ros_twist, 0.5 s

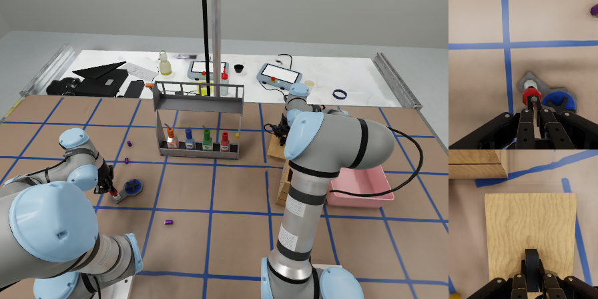R 682 -340 50, 0 1 -100, 27 96 1, 17. L 353 405 92, 0 0 -100, 100 -1 0, 7. Camera -110 -63 949, 63 1 -78, 4 -100 1

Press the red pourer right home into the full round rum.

right_twist: {linear: {x: -0.001, y: 0.000, z: -0.001}, angular: {x: 0.00, y: 0.00, z: 0.00}}
right_gripper: {position: 0.000}
left_twist: {linear: {x: -0.005, y: -0.009, z: 0.022}, angular: {x: 0.00, y: 0.00, z: 0.00}}
left_gripper: {position: 0.000}
